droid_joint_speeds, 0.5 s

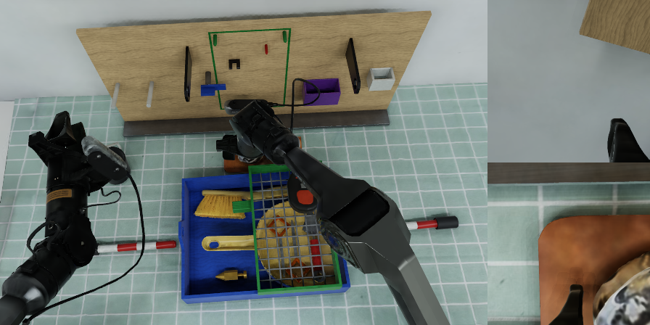R joints 36 143 -123 -7 62 39, 450 7 24, 21 4 -98, 1 -100 -4, 70. L joints -14 73 -30 -35 -42 100, 381 303 276, 98 19 -5, 0 -27 -96, 28. Camera 12 -9 858, 45 3 -89, 0 -100 -4

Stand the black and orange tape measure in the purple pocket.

[0.04, -0.44, 0.22, -0.09, -0.02, -0.25, 0.12, 0.00, 0.00, 0.00, 0.00, 0.00, 0.00, 0.72]
